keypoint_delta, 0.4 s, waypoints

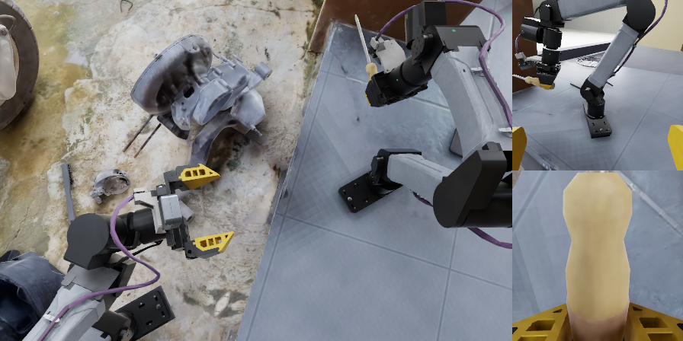R 284 688 347, -11 98 14, 93 5 36, 29. L -60 531 73, 96 -5 27, 26 -8 -96, 92. Camera 976, 0 97 24, 100 0 0

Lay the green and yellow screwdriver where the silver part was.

R538544548547505482495500457 L500500500501500496499500505
